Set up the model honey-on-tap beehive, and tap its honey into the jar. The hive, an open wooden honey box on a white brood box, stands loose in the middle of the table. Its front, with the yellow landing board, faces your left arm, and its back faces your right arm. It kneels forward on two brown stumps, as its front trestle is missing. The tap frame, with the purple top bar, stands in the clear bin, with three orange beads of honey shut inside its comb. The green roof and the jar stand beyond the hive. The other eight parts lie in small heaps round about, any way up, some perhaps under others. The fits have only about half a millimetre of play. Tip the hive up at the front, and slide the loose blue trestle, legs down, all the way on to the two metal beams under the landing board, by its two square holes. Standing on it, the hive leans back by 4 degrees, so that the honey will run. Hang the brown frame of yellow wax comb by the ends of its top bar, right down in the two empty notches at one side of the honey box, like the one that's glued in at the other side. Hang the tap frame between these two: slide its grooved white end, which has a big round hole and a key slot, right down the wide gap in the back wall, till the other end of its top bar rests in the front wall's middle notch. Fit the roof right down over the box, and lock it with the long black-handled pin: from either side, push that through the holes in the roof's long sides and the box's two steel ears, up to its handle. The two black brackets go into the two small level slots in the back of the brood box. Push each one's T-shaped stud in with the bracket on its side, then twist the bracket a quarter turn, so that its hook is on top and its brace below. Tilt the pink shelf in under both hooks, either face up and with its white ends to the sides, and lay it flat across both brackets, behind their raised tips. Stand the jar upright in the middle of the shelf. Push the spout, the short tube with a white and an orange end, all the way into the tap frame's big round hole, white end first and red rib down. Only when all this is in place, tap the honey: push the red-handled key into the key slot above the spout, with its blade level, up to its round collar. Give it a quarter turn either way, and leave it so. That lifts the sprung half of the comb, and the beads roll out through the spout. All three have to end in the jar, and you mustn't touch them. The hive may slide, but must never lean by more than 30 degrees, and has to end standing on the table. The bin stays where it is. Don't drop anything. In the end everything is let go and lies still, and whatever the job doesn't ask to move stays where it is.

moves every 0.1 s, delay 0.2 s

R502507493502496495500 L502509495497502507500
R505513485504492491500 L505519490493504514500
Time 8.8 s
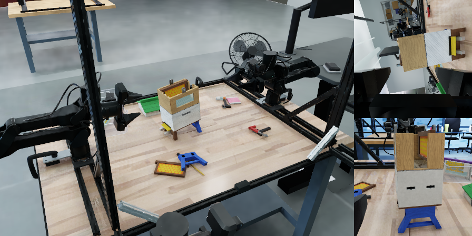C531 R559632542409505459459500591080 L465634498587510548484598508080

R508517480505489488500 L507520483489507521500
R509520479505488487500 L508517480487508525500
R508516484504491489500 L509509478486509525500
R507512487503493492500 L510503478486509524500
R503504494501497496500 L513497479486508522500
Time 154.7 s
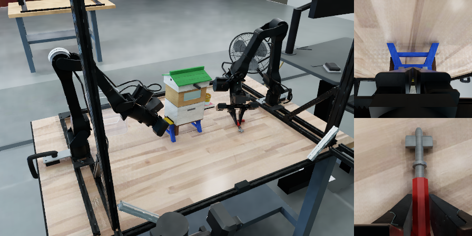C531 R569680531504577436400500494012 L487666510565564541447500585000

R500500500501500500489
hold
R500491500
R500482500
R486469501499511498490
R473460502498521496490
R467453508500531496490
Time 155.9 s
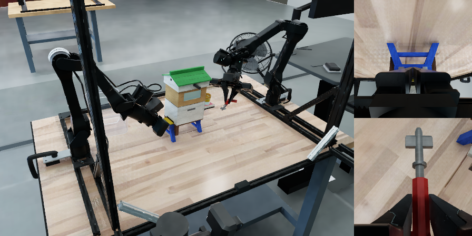C531 R552650538468579448417503556012 L487666510565564541447500585000

R475457509495527508490
R471469501496517507490
R478483495498507504490
R486493494499503501490
R494499496
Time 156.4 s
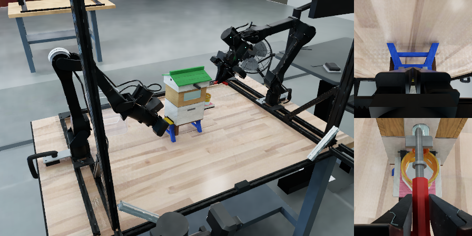C531 R540631542441572464447500585012 L487666510565564541447500585000

R498499499
hold
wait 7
R499500499499499501490
R499501498
hold
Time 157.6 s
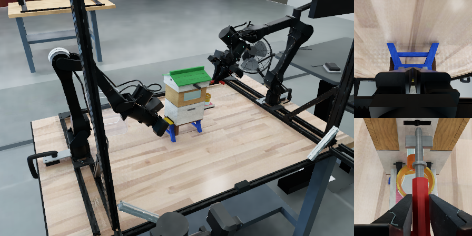C531 R538631541441572463447500585012 L487666510565564541447500585000

hold
hold
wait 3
R497500498
R494498497
R493499496
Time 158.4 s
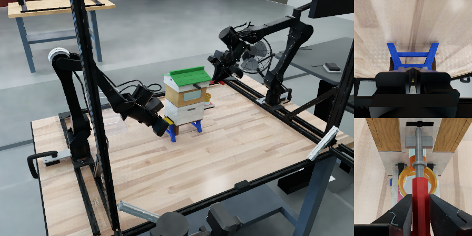C531 R538631540441572463447500585012 L487666510565564541447500585000

R495499497
R495499498
R496500497
R496500497
R495500497
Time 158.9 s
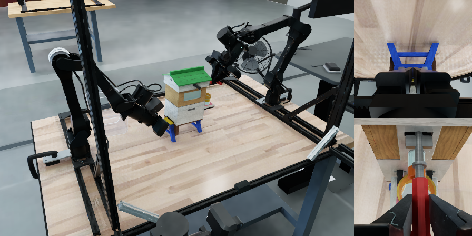C531 R535631539441572463447500585012 L487666510565564541447500585000

R497500498
R499500499
hold
hold
hold
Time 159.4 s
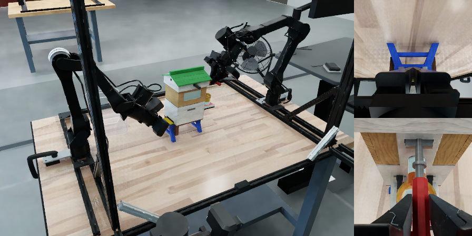C531 R534631538441571463447500585012 L487666510565564541447500585000

R496500498
R493500495
R493500495
R494499496
R495499497
R497500498
R497500498
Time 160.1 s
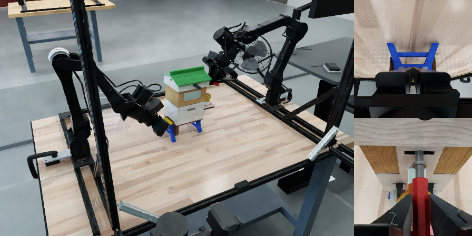C531 R531631536441572463447500585012 L487666510565564541447500585000

R496500497
R495500497
R496500497
R498500498
hold
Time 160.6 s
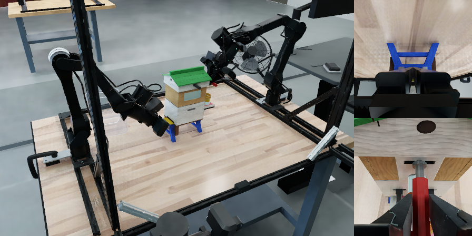C531 R529631535441572463447500585012 L487666510565564541447500585000

hold
hold
R499500499499500500514
R499499499499500500511
R499500500500500500509
hold
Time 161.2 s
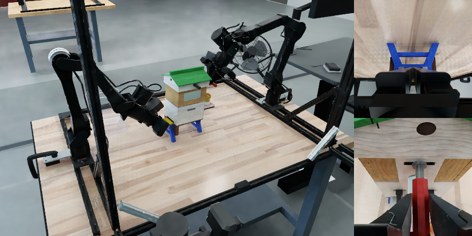C531 R529631535441571463447500585022 L487666510565564541447500585000

hold
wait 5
R500501500495499498500
R500500500490499495500
R501501499487499492500
R500501498485498491500
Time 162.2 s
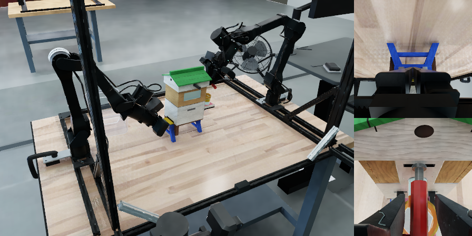C531 R529631535443571458446507584022 L487666510565564541447500585000

R500501499485498491500
R500500499485498491500
R500501499486499492500
R500500499487499493500
R500501499490499494500
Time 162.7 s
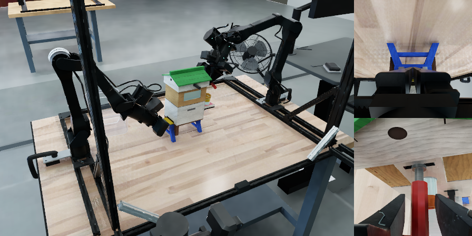C531 R529631534454565439448536578022 L487666510565564541447500585000

R500501500492499495500
R500500500496499498500
hold
hold
hold
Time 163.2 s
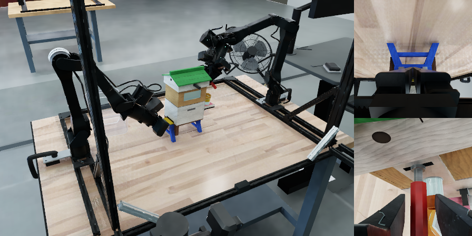C531 R529631534459560432450548572022 L487666510565564541447500585000

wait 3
R500500500500500500489
R501501499501500500489
R501502499501500500482
R501501499500500500488
R501501499500500500489
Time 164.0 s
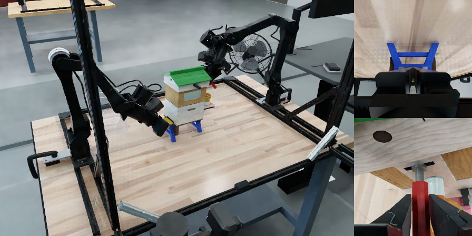C531 R529631534459561432450547573012 L487666510565564541447500585000

R501501500500500500489
R501501500500500500489
hold
hold
hold
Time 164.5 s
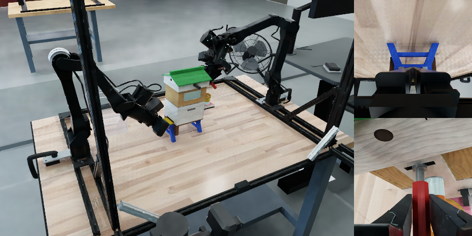C531 R529631534458561432450547573012 L487666510565564541447500585000

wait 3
R499500500507501504490
R498500500514502509490
R498500501517502511490
R499500501517502511490
R499500501517502511490
R499500501517502511490
